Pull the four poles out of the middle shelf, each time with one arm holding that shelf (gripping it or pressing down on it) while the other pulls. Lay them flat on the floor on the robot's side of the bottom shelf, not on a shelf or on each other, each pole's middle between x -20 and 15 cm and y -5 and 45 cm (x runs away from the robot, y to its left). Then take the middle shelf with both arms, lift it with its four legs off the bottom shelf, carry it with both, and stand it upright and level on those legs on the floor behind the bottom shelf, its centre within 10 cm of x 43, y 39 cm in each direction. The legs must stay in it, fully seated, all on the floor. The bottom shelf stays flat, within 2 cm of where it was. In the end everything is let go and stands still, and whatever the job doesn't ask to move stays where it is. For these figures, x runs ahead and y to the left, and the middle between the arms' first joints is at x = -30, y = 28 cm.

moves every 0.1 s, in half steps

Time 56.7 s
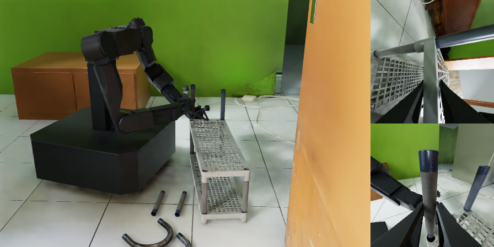C520 R511649756543503590590502457023e432650664 L532681754566525429500406467032e459623833

R496468497504498494490 L495512507
R498494496 L496512506
R498494496 L496512506
R500494496 L495512507
R498494496 L495512507
R498494496 L495512507
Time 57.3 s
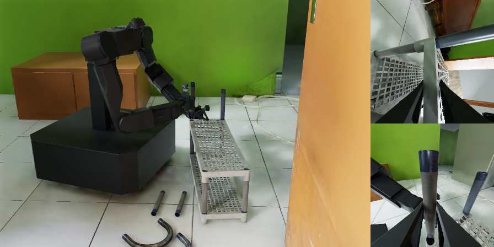C520 R511646756542501591591501458023e433649663 L532681754566525429500406467032e459623833

R499494498 L495512507
R499496498 L495512507
L495512507
L495512507
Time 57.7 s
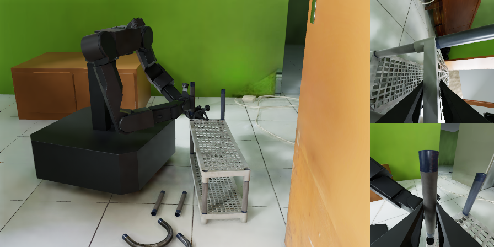C520 R511645756542500591591500458023e432649662 L532681754566525429500406467032e459623833

L495512507
L496512506
R490500480493500504490 L495512507
R482500460487498504490 L495512507
R474496439483498502490 L495512507
R472496431479500504490 L495512507
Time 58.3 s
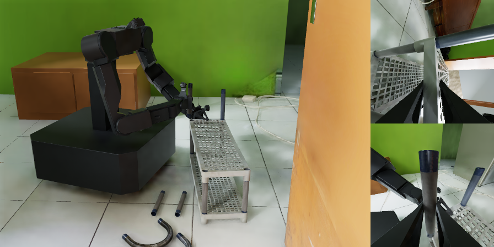C520 R507646748539513591592499460023e430649656 L532681754566525429500406467032e459623833

R471492429479500504490 L495512507
R481490458489500501490e487494460 L495512507
R481498458489500501490e485492461 L495512507
R473508446485496505490 L495512507
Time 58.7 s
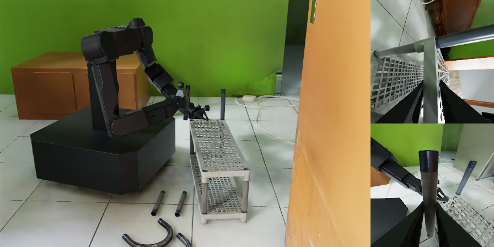C520 R502646738538524589592499461023e426648647 L532681754566525429500406467032e459623833

R469510433482498504490 L495512507
R474516430479500504490 L495512507
R474512435484498504490 L496512506
R474516435484498504490 L496512506
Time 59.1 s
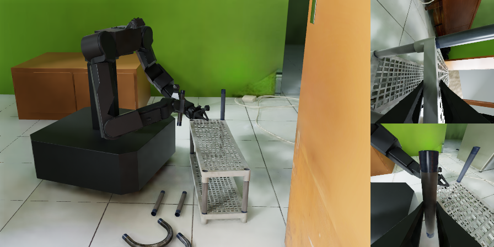C520 R495650727534536587593498464023e422645637 L532681754566525429500406467032e459623833

R478522433483500502490 L495512507
R478524433483500502490 L495512507
R477528436484500504490 L495512507
R487516460492500502490 L495512507
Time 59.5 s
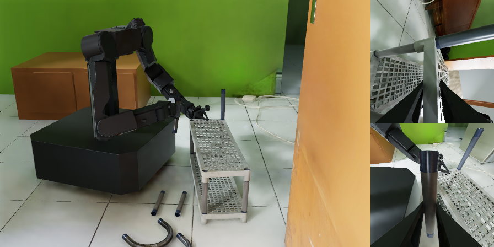C520 R490656713532549581594496466023e416640626 L532681754566525429500406467032e459623833

R485518461493500504490 L495512507
R479526453488500504490 L495512507
R473536433485502505490 L495512507
R483526453488502504490 L495512507
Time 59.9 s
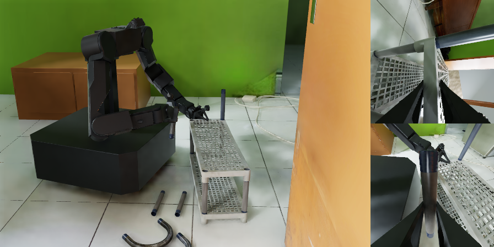C520 R486660703530555578594495467023e412636619 L532681754566525429500406467032e459623833

R480526461488500504490 L495512507
R476528456488498504490 L495512507
R470540437485500505490 L495512507
R480534452488502504490 L495512507
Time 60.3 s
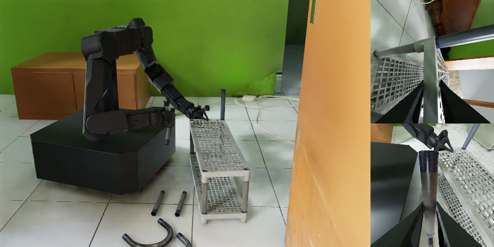C520 R481665694527562574595495469023e408632614 L532681754566525429500406467032e459623833

R483532457489502505490 L495512507
R479538448487500504490 L495512507
R472546431481502507490 L495512507
R481538449486504507490 L495512507
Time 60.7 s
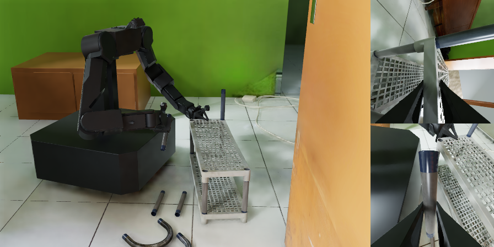C520 R477669686525568569596494471023e404628609 L532681754566525429500406467032e459623833

R484538454487502506490 L495512507
R480546447485500505490 L495512507
R473556428481502507490 L496512506
R480542447486504507490 L495512507
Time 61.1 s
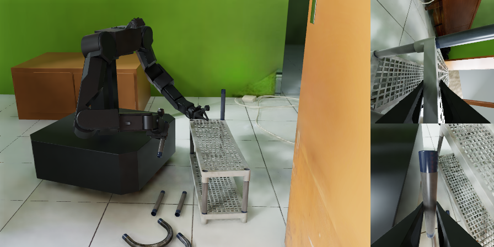C520 R473675677522575563596494473023e402625606 L532681754566525429500406467032e459623833

R483542453486504507490 L495512507
R483548448484500508490 L496512506
R476560434480500510490 L496512506
R484544450486502507490e486496498 L495512507
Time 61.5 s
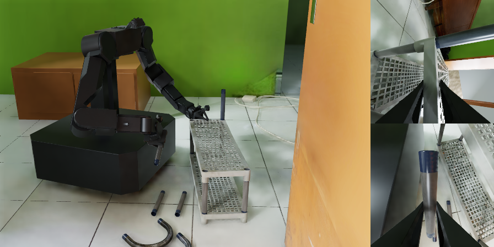C520 R471681669520580556597493475023e400622604 L532681754566525429500406467032e459623833

R484542454486502507490 L495512507
R482554451481502507490 L495512507
R479564441479502511490 L496512506
R481546458487502509490 L495512507
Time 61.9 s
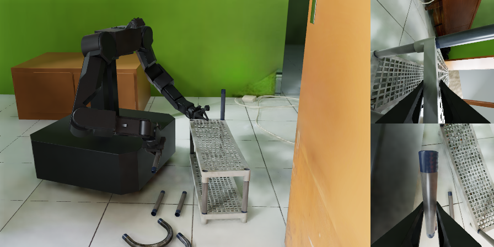C520 R468689660517587546597494476023e399622603 L532681754566525429500406467032e459623833

R480546456486502507490 L495512507
R479556448479498508490 L495512507
R471566438477500512490 L495512507
R480546456484502508490 L495512507
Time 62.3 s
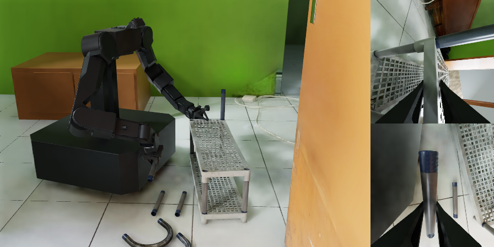C520 R465697653513592537597495478023e399621603 L532681754566525429500406467032e459623833

R481546458486500507490 L495512507
R479556450481498507490 L495512507
R477566440477500512490 L495512507
R488542459486502507490 L495512507
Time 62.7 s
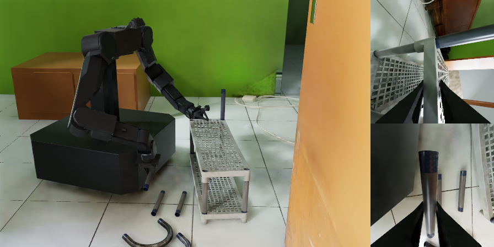C520 R461707643508596526598497480023e400621603 L532681754566525429500406467032e459623833

R495544467486502507490 L495512507
R491560464481498507490 L495512507
R490570462481500507490 L495512507
R487572470482500509490 L495512507
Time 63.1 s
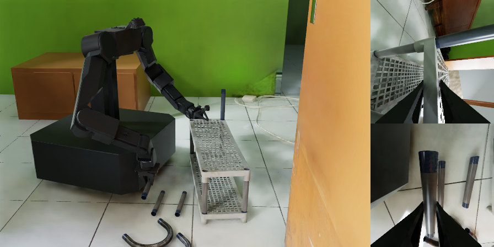C520 R459716636504599514598498482023e403623605 L532681754566525429500406467032e459623833

R487576470481498507490 L495512507
R493564481487500506490 L495512507
R492556488490500507490 L495512507
R496552488489500505490 L495512507
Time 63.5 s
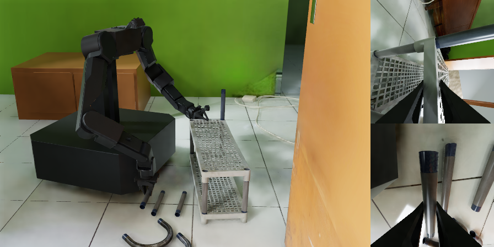C520 R458727632502600506598499483023e407627608 L532681754566525429500406467032e459623833

R497548495491500504490 L495512507
R496542497493500504490 L495512507
R496532497493500504490 L496512506
R500526496495500503490 L495512507
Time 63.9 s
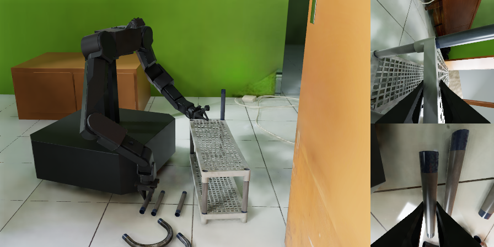C520 R457733632500600502598500483023e410629611 L532681754566525429500406467032e459623833

R502524499 L495512507
R502524499 L495512507
R497522499 L495512507
R497522499 L495512507
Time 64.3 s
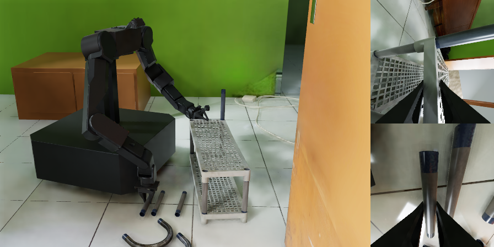C520 R457736632500600502598500482023e412631612 L532681754566525429500406467032e459623833

R500522500 L496512506
R502516499 L495512507
R501510502 L495512507
R502506499 L495512507
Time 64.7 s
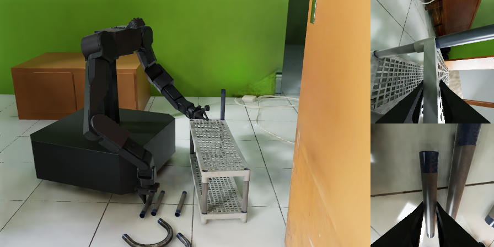C520 R457738632500600502598500482023e413631613 L532681754566525429500406467032e459623833

R500506500 L495512507
R502506499 L495512507
R500506500 L495512507
R501504502 L495512507
R501502502 L495512507
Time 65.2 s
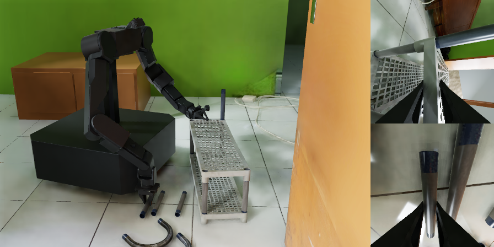C520 R457739632500600501598501483023e413632614 L532681754566525429500406467032e459623833

L495512507
L495512507
L495512507
R500500500498500501514 L495512507
R502500499498500501510 L495512507
R503500501500500500509 L495512507
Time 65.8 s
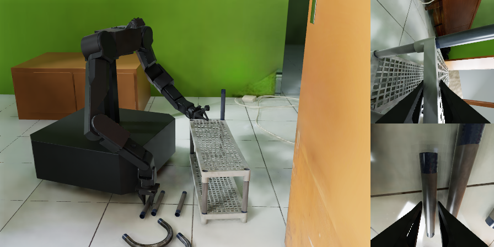C520 R457739632499600500598501483032e413632614 L532681754566525429500406467032e459623833

L495512507
L495512507
L496512506
R499478498 L495512507
R500454500 L495512507
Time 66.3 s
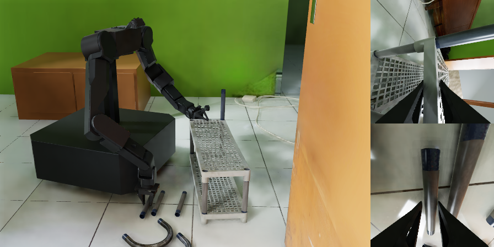C520 R457737631498600498599502483032e412631613 L532681754566525429500406467032e459623833

R508414516513502494500 L495512507
R512388519519504488500 L495512507
R505382529521504487506 L495512507
R507386541525504487506 L495512507
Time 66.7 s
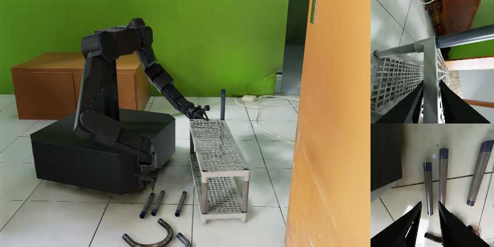C520 R459717635503599510598500479035e404624606 L532681754566525429500406467032e459623833

R515388557528504484511 L495512507
R518388558528506484509 L495512507
R513390563529506486512 L495512507
R513392563528506484509 L495512507
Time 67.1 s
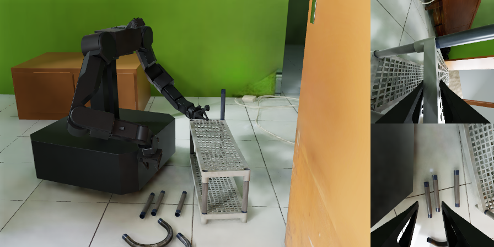C520 R464697646513595529596496472048e397620603 L532681754566525429500406467032e459623833

R520398566528506484512 L495512507
R521404568527504487508 L495512507
R534414572527504487508 L495512507
R541420578527506487505 L495512507
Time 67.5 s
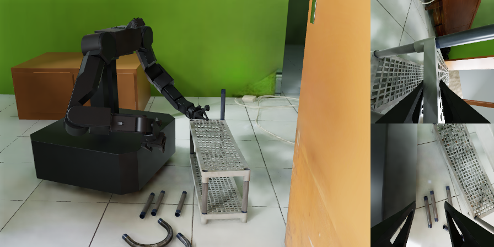C520 R468682657521588542594494467058e395620602 L532681754566525429500406467032e459623833

R545436576525504487500e516534528 L495512507
R547448571521502487500 L495512507
R549452563519504488500 L495512507
R529466539512502492500 L495512507
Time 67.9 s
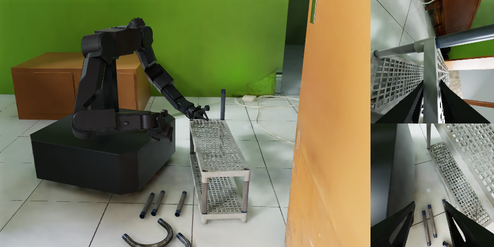C520 R478673671528580553592493462060e399627608 L532681754566525429500406467032e459623833

R530468541513500494500 L495512507
R538468548515502495500 L495512507
R552462563520504490500 L495512507
R533476544514502493500 L495512507
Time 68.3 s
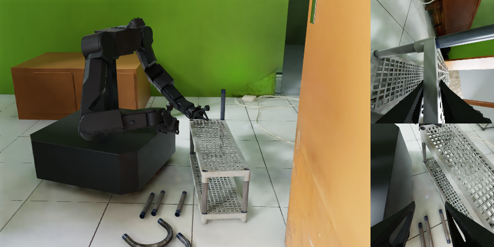C520 R486667680534573560591491459060e404631613 L532681754566525429500406467032e459623833

R528482538512502496500 L495512507
R538480539513504496500 L495512507
R551470557519504493500 L495512507
R532480542513502496500 L495512507
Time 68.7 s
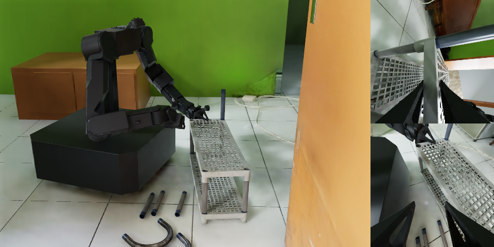C520 R493663688539566565589491456060e410636618 L532681754566525429500406467032e459623833

R530484538512502496500 L495512507
R537482542513504498500 L495512507
R547474559518504496500 L495512507
R531480545513500496500 L495512507
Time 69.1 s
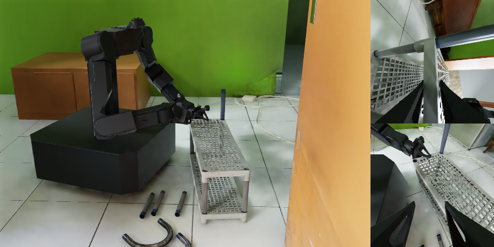C520 R501658697542558570588493453060e416639625 L532681754566525429500406467032e459623833

R527488536510502497500 L495512507
R537486538510504497500 L495512507
R548474556515504495500 L495512507
R533478544511502495500 L495512507
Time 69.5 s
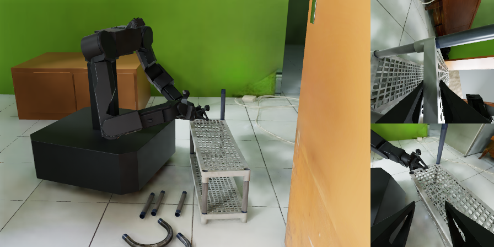C520 R509654705546551573586494450060e422642631 L532681754566525429500406467032e459623833

R528486538511502495500 L495512507
R536488540512504496500 L495512507
R547480555516504496500 L495512507
R533478544511500495500 L495512507
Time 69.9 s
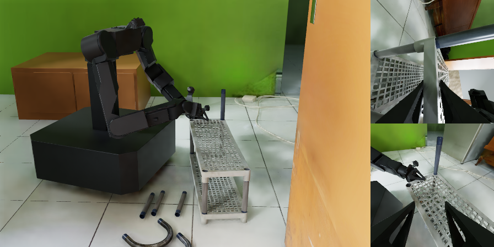C520 R516651712550543575585495447060e427644638 L532681754566525429500406467032e459623833

R530486537510502497500 L495512507
R538488539512504496500 L495512507
R547480555515504495500 L495512507
R532480542510502497500 L495512507
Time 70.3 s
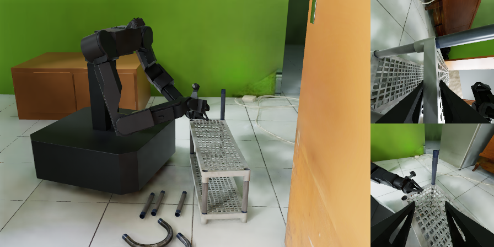C520 R524647722553534578583496445060e434645646 L532681754566525429500406467032e459623833

R530488537508502498500 L495512507
R537490542512502496500 L495512507
R547486557512502496500 L495512507
R529486544508500498500 L495512507
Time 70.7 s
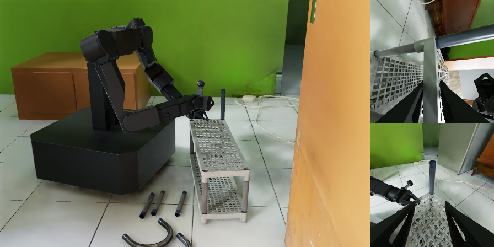C520 R532643730556526579582498443060e440644653 L532681754566525429500406467032e459623833

R529490539508502498500 L495512507
R537494542508504498500 L495512507
R541492555509502500500e549480527 L495512507
R528486547508500498500e542478513 L495512507
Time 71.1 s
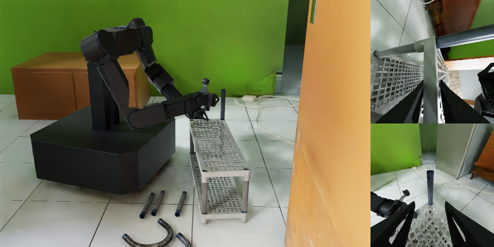C520 R539640738559520578580499440060e447642659 L532681754566525429500406467032e459623833

R521498532 L495512507
R521506528503500501500 L495512507
R520502535 L495512507
R515500530 L495512507
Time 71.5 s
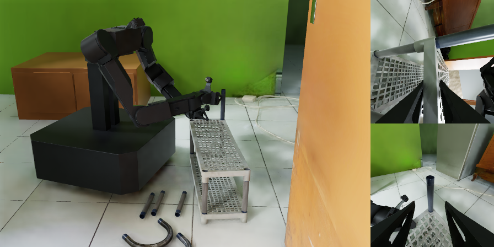C520 R544640744559519579580500440060e453639661 L532681754566525429500406467032e459623833

R513502521e527482496 L495512507
R510504515501500502500e525480487 L495512507
R506502513 L495512507
R508508503 L495512507
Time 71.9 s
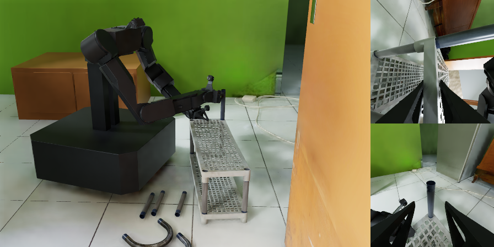C520 R546639747559518579580499441061e457636662 L532681754566525429500406467032e459623833

R508510507 L495512507
R506504513503500501500 L495512507
R504496513e519484493 L495512507
R500498509e516486487 L495512507
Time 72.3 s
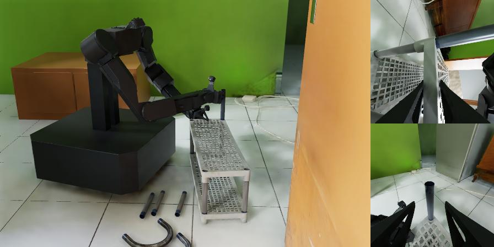C520 R547639750559517579580501440061e459635662 L532681754566525429500406467032e459623833

R496502500 L495512507
R500510487 L495512507
R498510487 L495512507
R498508492 L495512507
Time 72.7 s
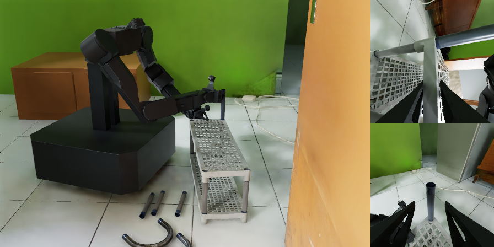C520 R547639750559518579580500440061e460634662 L532681754566525429500406467032e459623833

R497506495 L495512507
R497504499 L495512507
L495512507
L495512507
Re514484479 L495512507
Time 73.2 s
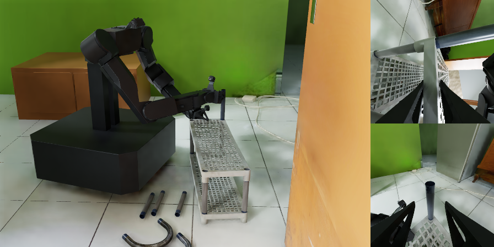C520 R547640749559517579580502440061e461633660 L532681754566525429500406467032e459623833

Re530464462 L495512507
R499500498494498496500e544450453 L495512507
R504492498e547444459 L495512507
R494496505e547440465 L495512507
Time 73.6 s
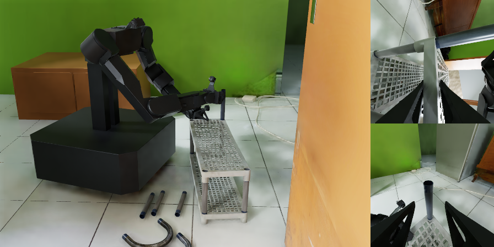C520 R548640749559517579580501440061e467626654 L532681754566525429500406467032e459623833

R493502504e548434467 L495512507
R501506493e551426468 L495512507
R504510487e553420471 L495512507
R502510490e552416479 L495512507
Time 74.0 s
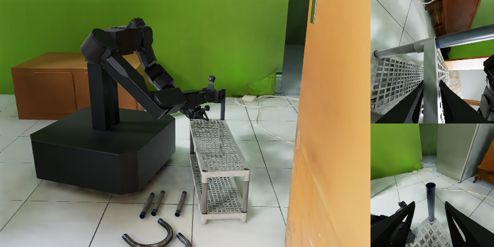C520 R547639750559517579580501440061e474616650 L532681754566525429500406467032e459623833

R501510493e543430487 L495512507
R502510490 L495512507
R505508488 L495512507
R505508488 L495512507
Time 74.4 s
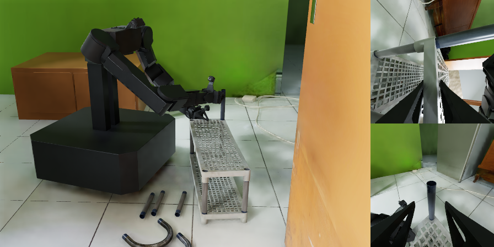C520 R547640750558518579580501441061e478611649 L532681754566525429500406467032e459623833

R505502493 L495512507
R504498496 L495512507
L496512506
L495512507
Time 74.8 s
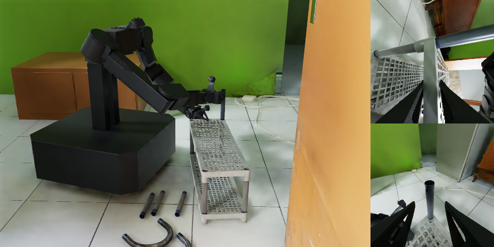C520 R547640749559518579580501440061e479609649 L532681754566525429500406467032e459623833

L495512507
L495512507
L495512507
L495512507
L495512507
R512504519 L495512507
